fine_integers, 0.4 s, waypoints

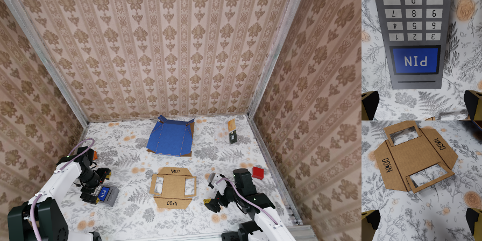R 182 -180 116, 40 65 -65, 83 -55 -4, 94. L 238 320 99, -1 -11 -99, 96 -26 2, 94. Camera -89 -35 896, 67 -4 -74, -7 -100 -1
18214,-18011,11648,-22261,-11734,-10051,9380,23753,31967,9930,24342,18592,-1136,9380

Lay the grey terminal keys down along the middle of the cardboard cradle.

18344,-17822,11603,-22113,-11845,-10391,9380,23235,32223,9206,24400,18700,-1332,9380
